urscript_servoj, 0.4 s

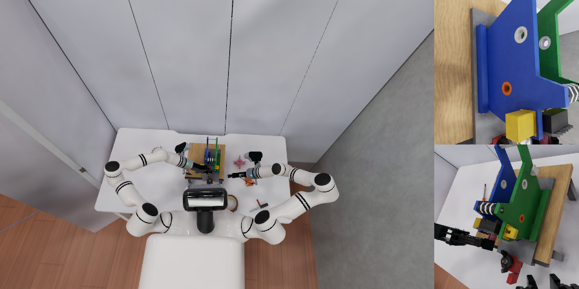R joints 58 38 17 112 -35 23 -8, 302 -106 250, 17 63 -75, 34 -76 -56, 22. L joints -52 -65 -40 -93 -122 41 153, 325 22 232, 5 -71 -71, -1 -71 71, 15. Camera -178 -48 1465, 48 2 -88, 6 -100 0
servoj([1.0197, 0.6617, 0.2919, 1.9524, -0.6048, 0.3983, -0.1454]) # right
rq_move(153) # right
servoj([-0.9157, -1.1361, -0.6923, -1.6195, -2.1226, 0.7167, 2.6684]) # left
rq_move(183) # left

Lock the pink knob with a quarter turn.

servoj([1.0368, 0.6562, 0.1809, 1.9668, -0.7028, 0.2714, -0.1296]) # right
rq_move(89) # right
servoj([-0.9096, -1.1339, -0.6947, -1.6259, -2.1209, 0.7109, 2.6683]) # left
rq_move(118) # left
